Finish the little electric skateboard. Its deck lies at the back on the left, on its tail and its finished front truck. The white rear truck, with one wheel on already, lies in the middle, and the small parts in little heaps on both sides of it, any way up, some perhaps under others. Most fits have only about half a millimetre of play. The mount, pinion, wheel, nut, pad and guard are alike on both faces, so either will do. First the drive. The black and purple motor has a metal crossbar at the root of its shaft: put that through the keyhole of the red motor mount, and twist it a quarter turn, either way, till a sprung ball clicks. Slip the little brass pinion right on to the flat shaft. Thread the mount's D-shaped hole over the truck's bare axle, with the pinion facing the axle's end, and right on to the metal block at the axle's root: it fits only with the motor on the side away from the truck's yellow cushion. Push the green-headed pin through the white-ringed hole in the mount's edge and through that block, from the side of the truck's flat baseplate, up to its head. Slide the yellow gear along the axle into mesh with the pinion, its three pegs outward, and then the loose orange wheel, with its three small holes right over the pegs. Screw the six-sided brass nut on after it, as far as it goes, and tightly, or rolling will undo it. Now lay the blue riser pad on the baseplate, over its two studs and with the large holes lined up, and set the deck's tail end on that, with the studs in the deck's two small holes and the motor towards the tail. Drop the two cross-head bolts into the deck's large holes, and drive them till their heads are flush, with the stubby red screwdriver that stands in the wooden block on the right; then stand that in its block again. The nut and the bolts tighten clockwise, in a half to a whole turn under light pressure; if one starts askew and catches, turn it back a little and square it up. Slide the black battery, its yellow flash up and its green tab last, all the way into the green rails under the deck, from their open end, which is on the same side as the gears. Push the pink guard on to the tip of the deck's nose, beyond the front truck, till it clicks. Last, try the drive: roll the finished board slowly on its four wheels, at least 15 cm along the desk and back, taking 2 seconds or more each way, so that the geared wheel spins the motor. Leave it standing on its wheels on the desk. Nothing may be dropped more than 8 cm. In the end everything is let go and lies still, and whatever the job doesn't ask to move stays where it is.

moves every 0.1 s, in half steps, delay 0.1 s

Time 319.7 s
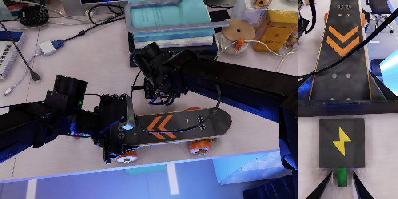C561 R510651342500590544600499503016 L494637303581558508510499401080

R500502498498500500485
R500500498498500500487
R500500498498500500487
R500500498498500500487
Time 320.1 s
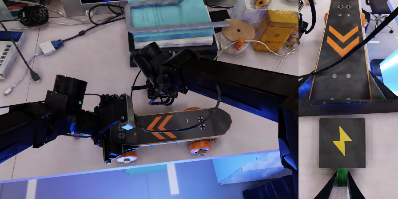C561 R511651342500590544600499503014 L494637303581558508510499401080

hold
hold
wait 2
R505464494
R507426489
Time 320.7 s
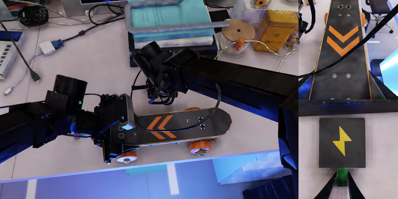C561 R511650341500591542600498504014 L494637303581558508510499401080

R524412460
R537414436506500503490
R545430416
R545436416
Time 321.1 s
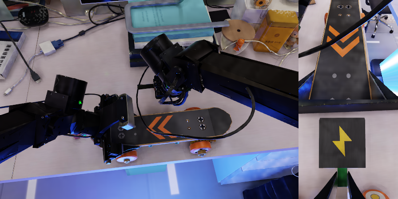C561 R517636330500591541600498505014 L494637303581558508510499401080

R540442430506500501490
R536450441506500501490
R534458445
R530466441
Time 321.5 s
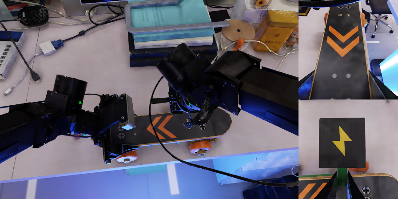C561 R525626316498591542600499506014 L494637303581558508510499401080

R525474436504500498490
R523478434
R519486432506500499490
R517492429
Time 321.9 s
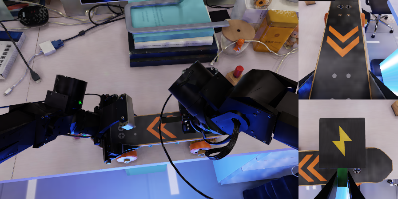C561 R529623303498591542600499507014 L494637303581558508510499401080

R515496429504500500490
R510494461
R504494460
R500496446506502501490
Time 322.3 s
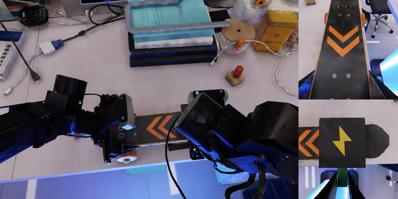C561 R530623291497591542600499509014 L494637303581558508510499401080

R501496430
R504496460506502501490
R494508465506502501490
R480518458508502499490
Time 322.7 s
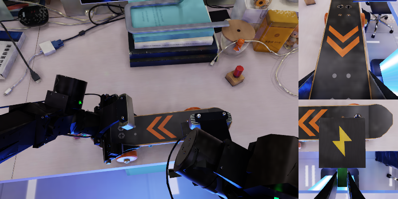C561 R530623280496591542599499510014 L494637303581558508510499401080

R472522445
R466532460506502501490
R462540476506504503490
R461538486506502503490
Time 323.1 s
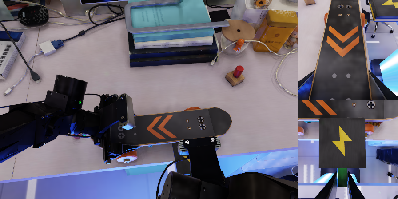C561 R523630270497591542599498512014 L494637303581558508510499401080

R465528490508502505490
R480514498508502503490
R483512506508502503490
R483512510506502503490
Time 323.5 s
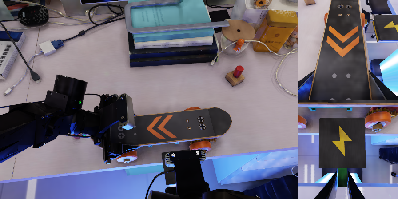C561 R519635268497591542599498512014 L494637303581558508510499401080

R481514508506500503490
R483510508506500503490
R485508506506500503490
R487508507
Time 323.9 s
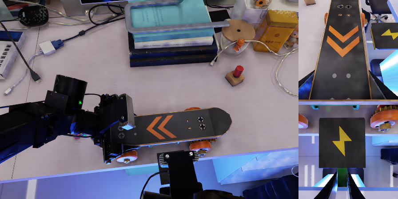C561 R516638268496590543599499512014 L494637303581558508510499401080

R487508507
R485508506
R489504507
R491500507506502501490
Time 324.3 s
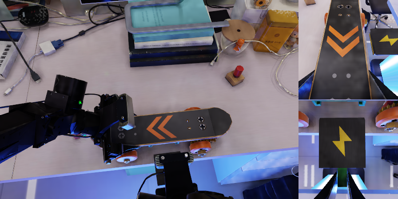C561 R514640268496590542599498512014 L494637303581558508510499401080

R493496507506502503490
R497494508506500503490
R497494508506500503490
R497494508506500501490
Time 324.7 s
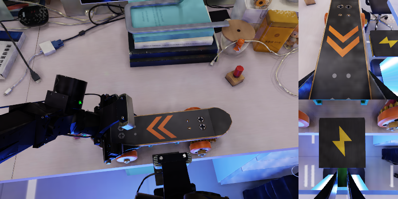C561 R514640268496590543599499512014 L494637303581558508510499401080

R499496506
R500496504
hold
hold
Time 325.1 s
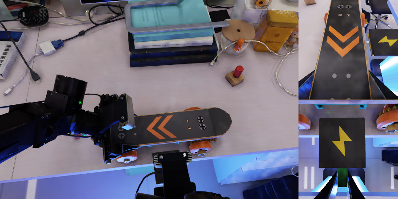C561 R514640269496589545599499512014 L494637303581558508510499401080

hold
R497500506
R497502512
R497502514500500502490
R498502516
R498502516
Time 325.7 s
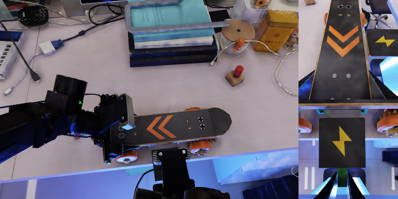C561 R513639271495589545599500511014 L494637303581558508510499401080

R499504510
R500504502
hold
hold
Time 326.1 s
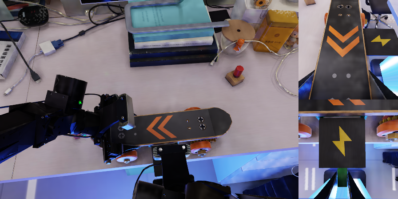C561 R513639273495589545599500511014 L494637303581558508510499401080

hold
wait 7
R500500502
R500500504
R499500508
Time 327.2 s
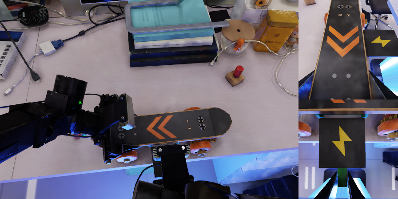C561 R513640273495589545599500512014 L494637303581558508510499401080

R497500508
R497500512
R497498514
R494498515
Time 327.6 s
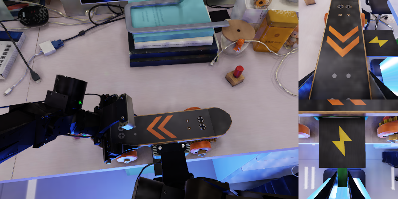C561 R513640274495590544599499512014 L494637303581558508511499401080

R494498515
R495498514
R495496512 L502500496
R495496512 L502500496
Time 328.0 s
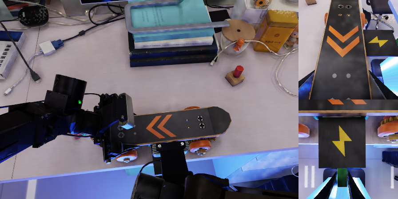C561 R513640274496590543599499512014 L493637304581558509511500401080

R497496512 L502500496
R495496512
R495496512
R495494510 L502500496
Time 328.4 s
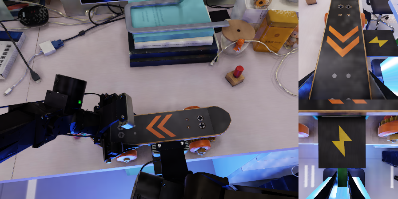C561 R513641274496590543599499513014 L493637304581558509511500401080

R495494510 L502500496
R495494510 L502500496
R500496502
R500496496
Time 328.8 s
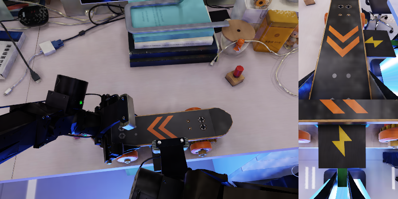C561 R513640276495590544599500511014 L494637303581558508510500401080

R500496498
R500496498
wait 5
R499496512
R498494522
R496494540
R494498554
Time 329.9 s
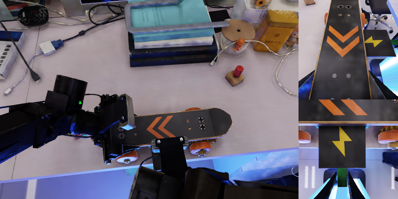C561 R513639279495590544599500512014 L494637303581558508510499401080

R492502555
R492502553
R495502548 L507500491
R495500548506504503490 L508500485498508498490
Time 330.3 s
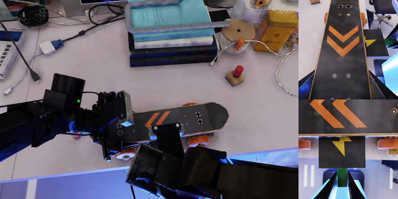C561 R512639285495591542599499514014 L493637306580559512514501401080

R495500546506504503490 L508502483498508498490
R496500540 L508502483496508498490
R498498536 L506502485496506498490
R495498528 L501500494
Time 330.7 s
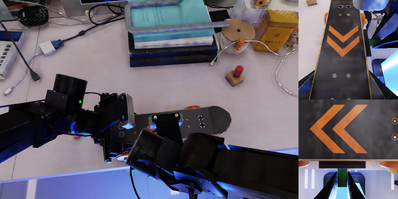C561 R511640290495590543599499512014 L494637304581559509510500401080

R495500530
R496500524
R496500518
R497500514
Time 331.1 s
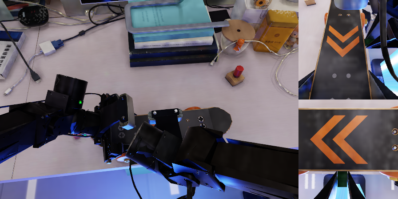C561 R511639292495590543599499512014 L494637303581558509510500401080

R497500508
R500500502
hold
R500500504
R499500506
R499500506
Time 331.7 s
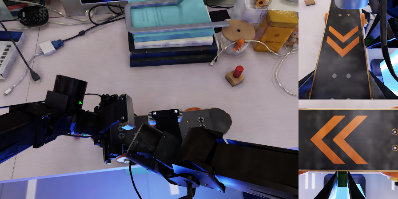C561 R511640292495590543599500512014 L494637303581558508510500401080

R499500506
R499500506
R499500506
R499500506
R499498506
R499498506
R500498504
R500498504
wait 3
R499500506 L500500500
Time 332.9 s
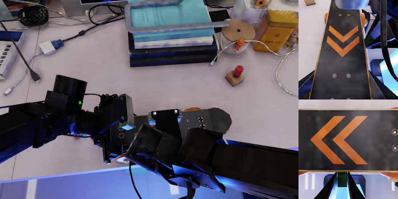C561 R511640292495590544599500512014 L494637303581558508510500401080

R499500508 L500500498
R499500510 L503500494
R499500510 L503500492
R499500510 L501500490
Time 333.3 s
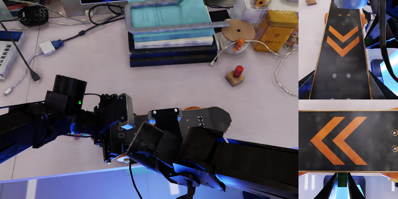C561 R511640293495590544599500513014 L494637303581558509511500401080

R499500510 L501500490
R499500510 L503500490
R499500508 L503500488
R499500508 L503500488
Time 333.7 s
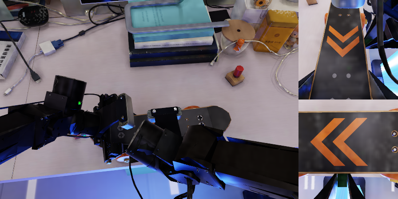C561 R511639293494590544599500513014 L493637303581558510512500401080

R499500508 L503500488
R499500508 L503500490
R501500508 L503500490
R501500508 L505500490
R499500506 L505500490
R499500508 L505500490
R501500508 L505500492
R501500508 L505500492
R499500508 L505500492
R499500508 L505500492
R501500508 L505500492
R500500504 L503500494
R500500500500500500490 L500500498500502500490
R500500500500500500514 L500500498500502500514
R500500502500500500513 L500500498500502500509
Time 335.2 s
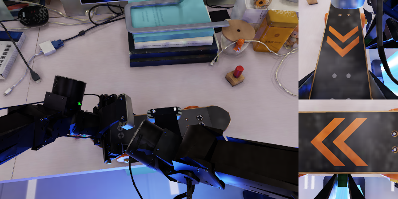C561 R510639293494589544599500514015 L493637303581558510512500401080

R500502498498500500510 L500500498500500500507
R499504494 L497502508
R499504494 L497502508
R499504494 L497502508
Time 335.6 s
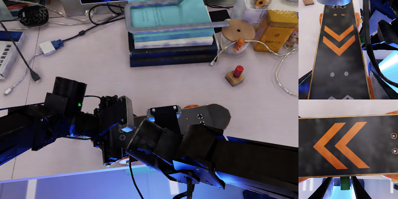C561 R511639294495589545599499514025 L494637302581558508510499401088

R499504494 L497502508
R500470478 L479468506
R502436462 L461436504
R511426471491494507540 L447426510499492514500
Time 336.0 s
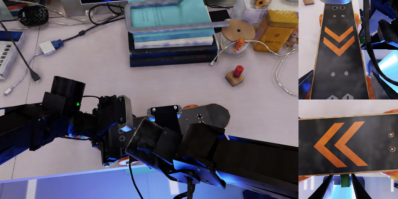C561 R510632293493588546599502513025 L492630301582557507510497401088

R526448481481484508540 L438442518495488528500
R533486493471476507540 L431468521490482541500
R526504503469468511530 L429484525489480547500
R519514508466466515517 L427498525489480547500
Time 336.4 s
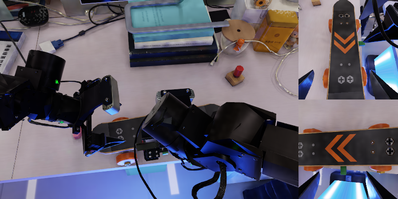C561 R514624296481591538597512519081 L483619303572569508516494402088

R515516508466464517506 L427506525487480547500
R505514490486440501500 L427514525487480549488
R496512477505416486500 L427514525487480549488
R493510471518402480500 L444514518471448531493
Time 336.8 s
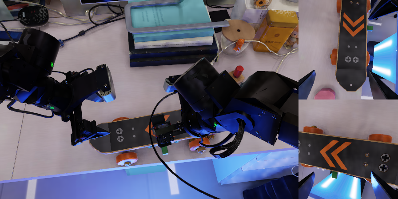C561 R517624300471592526588515546086 L474618306553585506526490404077

R495510473520400478500 L461512512458416514500
R497512476521398476500 L472508513451398505500
R497512474521400476500 L476508516451394503500
R497512474521400476500 L476508516449392503500
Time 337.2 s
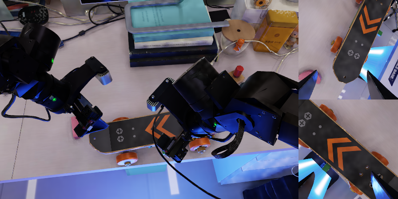C561 R517624301470592526549491587086 L473619305549587505569465436077

R497512474521400476500 L476508516450392501500
R505514488503424492500 L476508516450392501500
R512516501483448508500 L478506516450392501500
R515516508470462517500 L478508514450392501500
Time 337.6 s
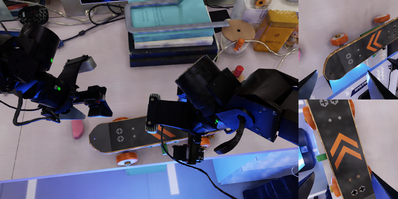C561 R519625304465591521507480598086 L473619305548587506587451503077

R510516501468462521500 L478508514450390501500
R503526494467464523500 L478508514450390501500
R495536489467468523500 L478506516452392501500
R492526479476476516500 L478504516452392501500
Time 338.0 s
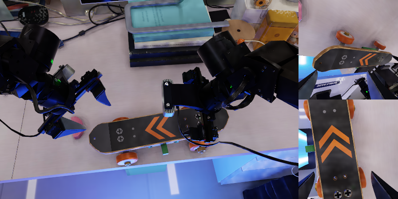C561 R522629311454589503493493600086 L473619306548588505562462568077

R489508471483484510500 L478504516452392501500
R487498468487490509500 L476504514450392501500
R489502469485494506500 L476506514450392501500
R491504469485494505500 L458506520466420519500
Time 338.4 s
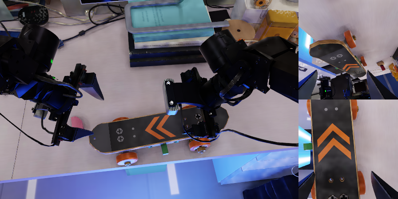C561 R521630311452588500489494599086 L473619307547588506506490599077

R491504469485494505500 L439506524480452536500
R493502475489494505500 L423520526487470549500
R496500483494496503500 L419534522485476551500
R499502490 L423554520487480549500
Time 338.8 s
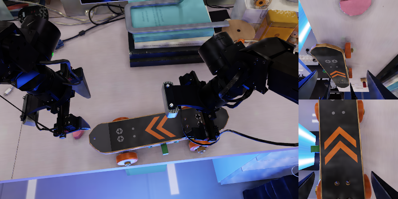C561 R520630308450586494487499599086 L465621310529596502485502599077

R500502496 L428562519489482545500
L436558519494484540500
L446550516497488532500
L454542515499490526500
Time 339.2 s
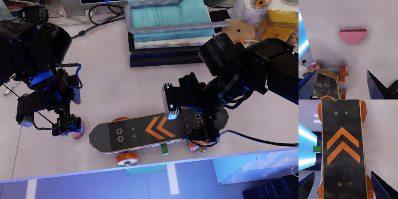C561 R520630307450586493486500599086 L458631311512599496478506597077

L458536514500492522500
L461530512502494520500
L463526512502494520500
L463522512502494518500
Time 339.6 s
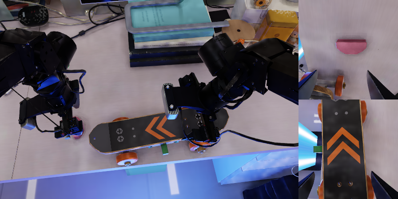C561 R520630307450586493486500599086 L457636311507600495476507597077

L465520512502494518500
L465518510502494518500
L465520510500494518500
L465518510500494516500
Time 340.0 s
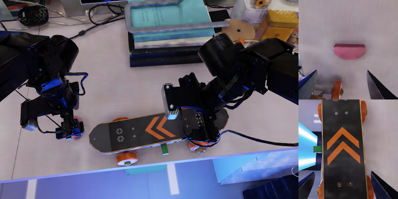C561 R520630307450586493486500599086 L456639312505600494475507596077

L467510511502496516500
L469504509505496515500
L469504509503496514500
L471502509503496514500
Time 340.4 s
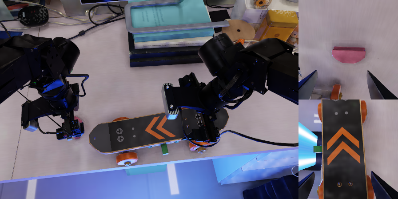C561 R520630307450586493486500599086 L455640312504600493474507596077

L471502509503496514500
L477502508503498510500
L485502505501500506500
L492500503
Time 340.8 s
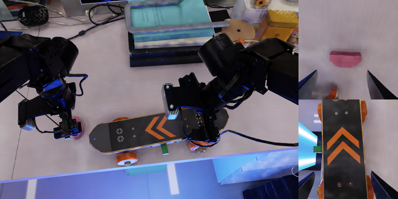C561 R520630307450586493486500599086 L452640313499600495472505596077

L496500502
hold
hold
hold
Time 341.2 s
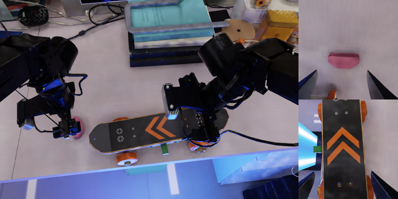C561 R520630307450586493486500599086 L451640313498600495472504596077

R494506499502496498500 L502520500504502496500
R492514501504494498500 L504534500507504495500
R490514503506492499500 L508534503509506493500
R491514505504494498500 L508522505509504493500
R494512503 L508518505505502494500
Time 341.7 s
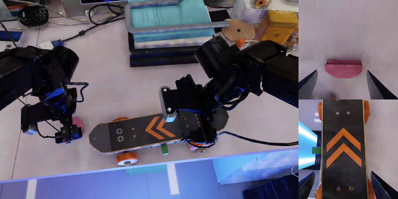C561 R519633307450586491482500598086 L452647313500600498475502597077

R496510504 L506516503
R496506504 L504516500
R498508504 L504516498
R496510504 L504510498
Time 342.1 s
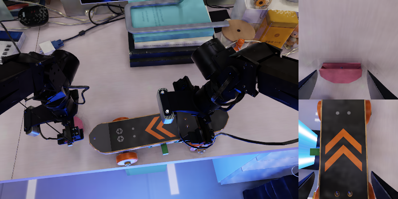C561 R518634307450586491481499598086 L452650313501600499475501597077

R494514503 L504508498
R494514501 L504508496
R498510504 L504506496
R500504504 L504502496
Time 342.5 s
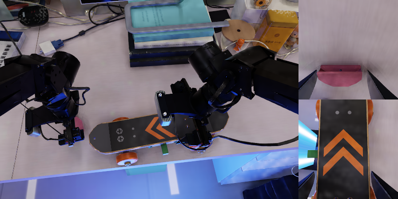C561 R517636307450586491481499598086 L452651313501600499475501597077

R502502504504502498460 L504502496500500498460
R502502504502502498460 L504502496500500498460
R502502504502502498460 L502500498500500498460
R502502502502502498460 L504500498500500498460
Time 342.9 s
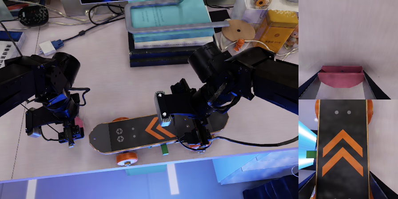C561 R517636307450586491481499598080 L452651313501600499475501597062

R502502504502502498460 L504500498500500498460
R502502504 L502500500500500498460
R502502504
R502502504
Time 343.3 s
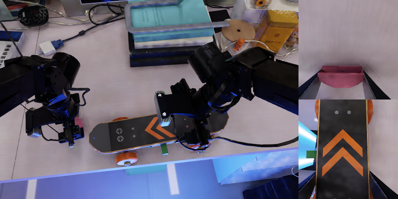C561 R517636307450586491481499598080 L452651313501600499475501597062

R502502502
R502500502
hold
hold
L502500500500500500514
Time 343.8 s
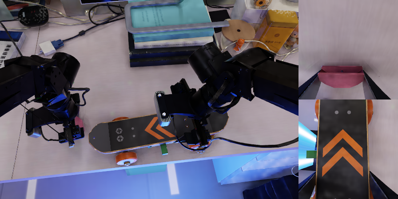C561 R517636307450586492481499598080 L452651313501600499475501597062

L502500498500502500507
L500500500500500500505
L494498501
L494498503
